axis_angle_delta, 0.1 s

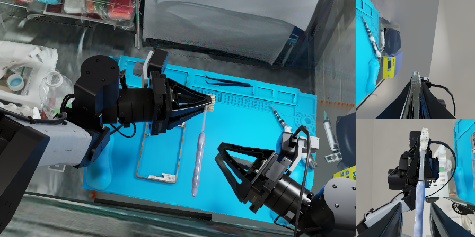R 308 -94 178, 51 86 -2, -1 -2 -100, 35. L 406 -50 162, 24 -97 -4, 9 -2 100, 12. Camera 0 3 852, 47 -2 -88, 12 -99 9

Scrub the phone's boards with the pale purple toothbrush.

right position: -1.8 -1.3 -1.3; rotation: -0.88 -0.47 0.00 7.9; gripper: 2.8
left position: 1.1 1.1 0.6; rotation: 0.98 -0.14 0.15 6.9; gripper: 0.0
